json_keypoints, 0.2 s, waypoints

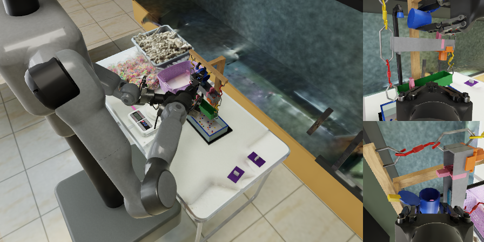R 549 -22 308, 84 53 -12, -24 17 -96, 45. L 488 -16 164, 84 -52 -18, -53 -85 -1, 0. Camera -15 -706 1059, 35 53 -77, 83 -55 0
{"right": {"points": [448.5, -86.2, 322.0, 556.9, -27.8, 339.1, 541.3, -16.7, 277.1]}, "left": {"points": [387.6, 47.0, 184.7, 482.6, -24.1, 163.5, 493.2, -7.1, 163.7]}}

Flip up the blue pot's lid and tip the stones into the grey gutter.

{"right": {"points": [450.2, -90.5, 314.4, 553.1, -28.0, 314.0, 548.1, -23.1, 295.3]}}
